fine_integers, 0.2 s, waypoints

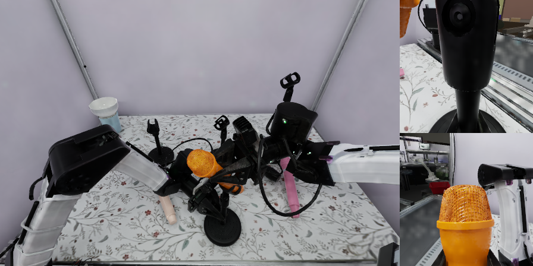R 139 -8 289, -40 92 -1, 92 40 6, 35. L 156 -44 69, -65 -75 -10, -76 65 2, 16. Camera -91 9 579, 77 2 -64, 2 -100 -1
13853,-781,28945,-8745,-14184,-9450,3519,15597,-4378,6914,7276,-15533,6315,1571

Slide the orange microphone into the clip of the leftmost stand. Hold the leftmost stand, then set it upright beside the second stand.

14978,-2414,25717,-9016,-14045,-9230,0,15597,-4378,6914,7277,-15533,6315,0
